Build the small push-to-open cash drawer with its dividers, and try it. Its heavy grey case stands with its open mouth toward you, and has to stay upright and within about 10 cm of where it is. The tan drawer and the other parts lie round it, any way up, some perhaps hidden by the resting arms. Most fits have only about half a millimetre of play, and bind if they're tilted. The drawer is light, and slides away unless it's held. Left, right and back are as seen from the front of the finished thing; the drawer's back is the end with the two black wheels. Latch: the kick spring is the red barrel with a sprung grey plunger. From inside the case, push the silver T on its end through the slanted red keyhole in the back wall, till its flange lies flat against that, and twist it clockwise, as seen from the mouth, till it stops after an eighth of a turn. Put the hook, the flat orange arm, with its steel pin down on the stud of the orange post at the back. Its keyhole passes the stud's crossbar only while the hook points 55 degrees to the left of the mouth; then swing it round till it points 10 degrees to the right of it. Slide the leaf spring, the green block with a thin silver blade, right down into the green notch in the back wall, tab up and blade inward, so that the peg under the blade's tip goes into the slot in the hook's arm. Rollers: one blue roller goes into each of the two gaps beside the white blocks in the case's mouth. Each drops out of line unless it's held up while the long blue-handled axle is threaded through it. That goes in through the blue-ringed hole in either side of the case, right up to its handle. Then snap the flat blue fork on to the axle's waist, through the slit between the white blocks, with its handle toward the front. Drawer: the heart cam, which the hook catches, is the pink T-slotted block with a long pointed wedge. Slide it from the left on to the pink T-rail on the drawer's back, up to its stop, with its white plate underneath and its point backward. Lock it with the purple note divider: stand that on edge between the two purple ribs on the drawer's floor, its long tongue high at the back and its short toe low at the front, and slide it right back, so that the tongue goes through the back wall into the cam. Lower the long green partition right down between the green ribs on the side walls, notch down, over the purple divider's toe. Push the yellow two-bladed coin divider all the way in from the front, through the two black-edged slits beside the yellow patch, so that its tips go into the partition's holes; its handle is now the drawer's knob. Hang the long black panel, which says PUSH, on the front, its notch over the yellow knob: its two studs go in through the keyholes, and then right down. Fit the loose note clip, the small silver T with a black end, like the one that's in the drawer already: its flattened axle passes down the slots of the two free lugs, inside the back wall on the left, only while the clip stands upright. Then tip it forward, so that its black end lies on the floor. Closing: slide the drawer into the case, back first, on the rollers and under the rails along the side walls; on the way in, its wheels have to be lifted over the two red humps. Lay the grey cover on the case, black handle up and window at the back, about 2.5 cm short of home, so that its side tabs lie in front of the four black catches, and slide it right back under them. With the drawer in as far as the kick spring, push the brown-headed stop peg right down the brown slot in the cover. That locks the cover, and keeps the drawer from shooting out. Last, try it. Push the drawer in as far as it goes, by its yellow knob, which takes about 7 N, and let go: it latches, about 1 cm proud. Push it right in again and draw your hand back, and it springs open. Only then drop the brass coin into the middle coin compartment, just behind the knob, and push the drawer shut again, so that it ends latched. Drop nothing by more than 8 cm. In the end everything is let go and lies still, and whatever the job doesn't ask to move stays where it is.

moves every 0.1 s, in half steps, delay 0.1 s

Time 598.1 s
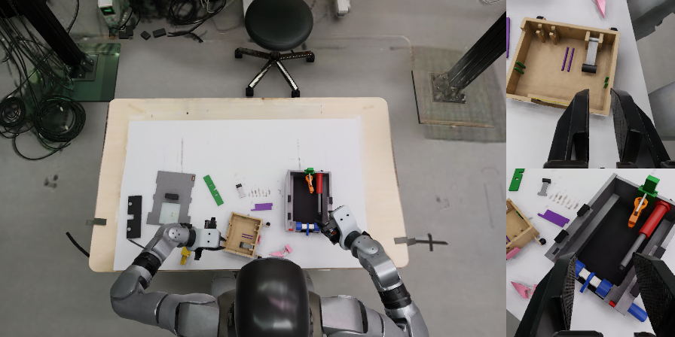C572 R548742297452565559582508557040e586708229 L484762280574567494494498400015e434706246

R425506484488462495500 L463466530502460496500
R417504480488456491500 L451462528502454496500
R423508472487456489500 L453460530504454494500
R430510463487456487500 L451462528506452496500
R438514459487456483500 L453460528508452496500
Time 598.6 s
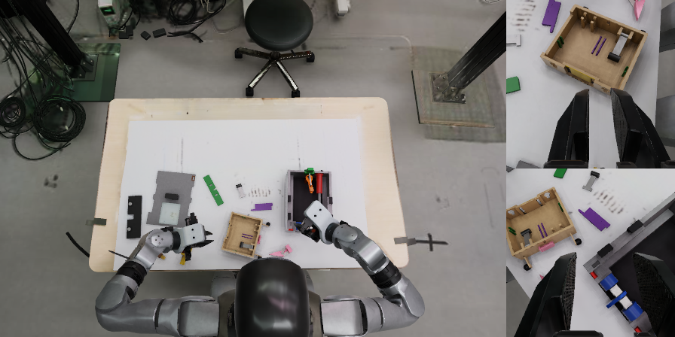C572 R532742295442571540563508577040e586708244 L475755284573566517525498403015e431697240

R444516457489456480500 L455460524508454496500
R450516456491456480500 L453462524508454494500
R460522454491458478500 L453462522508454494500e499448488
R466520458495458476500 L451464518508452496500
R474524459497460474500 L451464516508452496500
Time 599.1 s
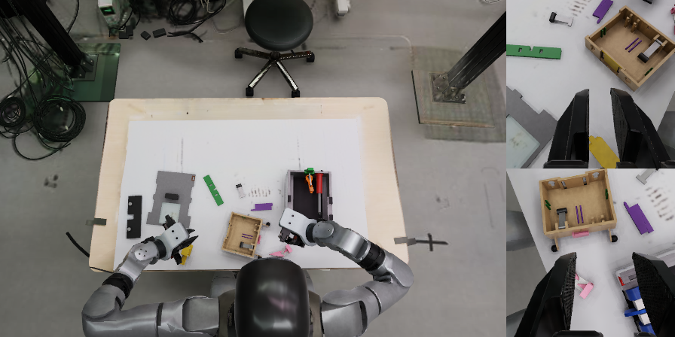C572 R520744286444581515534506594040e581708259 L462749286562565545560498420015e430683238

R480524463499460472500e473478559 L451462518510452496500
R488528463501460470500e473474555 L449464516510452496500
R494532462499462470500 L446470509508452496500
R500534466501464470500 L442478497506450498500
R505534474503464470500 L439482489504450498500
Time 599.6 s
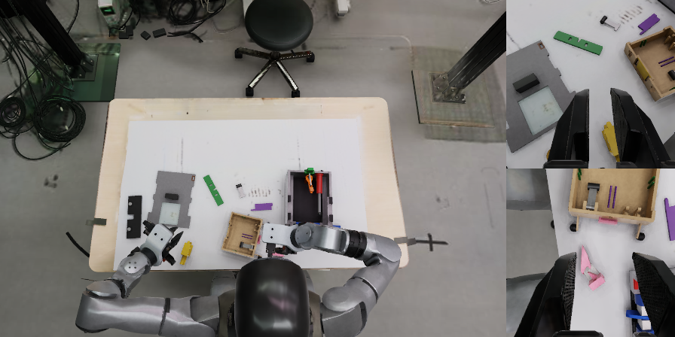C572 R517749278457590501509503600040e575705269 L453742289546561564581500442015e432673243

R513534483508464468500e462474546 L437488477502450498500
R515534487508464466500e460470544 L437490471500452498500
R520534491508466466500 L438494461498452500500
R521532489506468468500 L440498455498454500500
R522522499507480476500 L458502462498468500500
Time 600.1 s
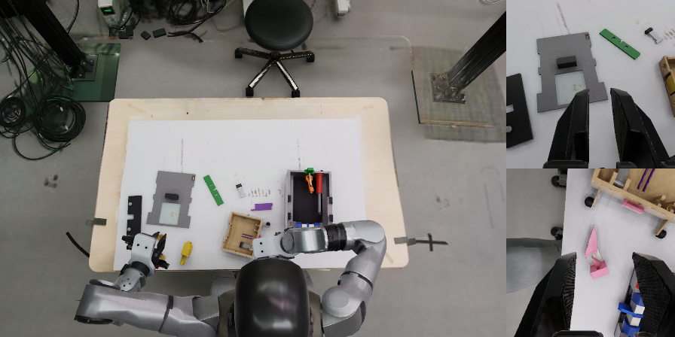C572 R519756274478598496482500598040e566701278 L442739285522558578597498474015e433671245

R522518509511480475500 L475504475498486502500
R525520511515476471500e457472528 L487504485496496504500
R519514513513480477500e463470526 L491506486
R524514507509482476500 L493508486
R522514505507482478500 L493508486
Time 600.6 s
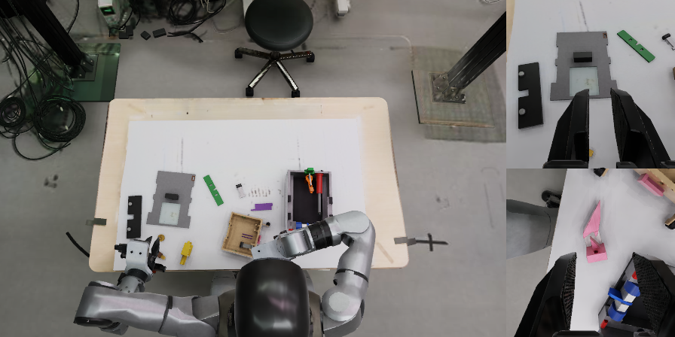C572 R523760274495600501467498595040e559698282 L438738283513557581599499485015e433672244

R523512511511480477500 L495508486
R519506513509488484500 L493508486
R513504517511490487500e473476513 L495508486
R513502519511490485500e469470516 L493508486
R514504509507490484500 L493508486494502502500
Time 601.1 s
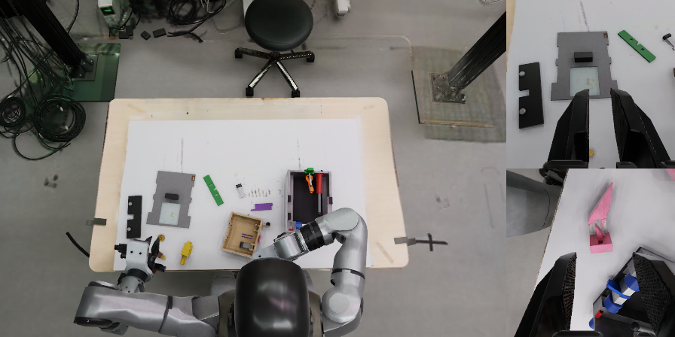C572 R527763275507600506457498590040e554697284 L438738283513557581599499485015e433672244

R516506505505490484500 L493508486494500502500
R517504511509488486500 L493508486494500502500
R517500515509490488500 L493508486494500502500
R509498516508494492500e478476509 L491508486494500504500e498498490
R505496514506496494500e480474509 L493508486494500504500e498498490
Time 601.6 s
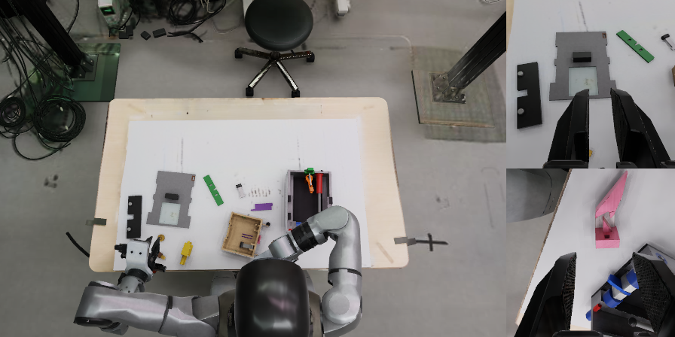C572 R529764274514599508452500588040e550696285 L438738283514556581599498485015e433672244

R502496510 L493512482494500502500
R504498506 L493518474490500502500
R503496512 L493510482492502502500
R503494512506498498500 L495508486494502504500
R501494512506498498500 L493508486494502504500
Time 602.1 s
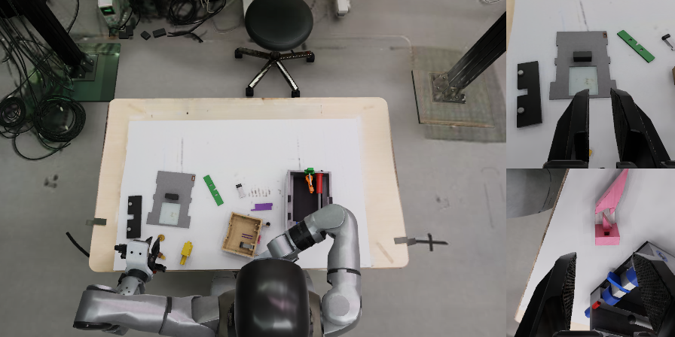C572 R529765274515599508452501588040e548694286 L438738283514557581599498485015e433672243

R501494512 L493508486
R502496510 L495508486
R500496510 L495508486
R500496510 L495508486
R502496510 L495508486
R502496510 L495508486
R502496510 L495508486
R502496510 L496506490
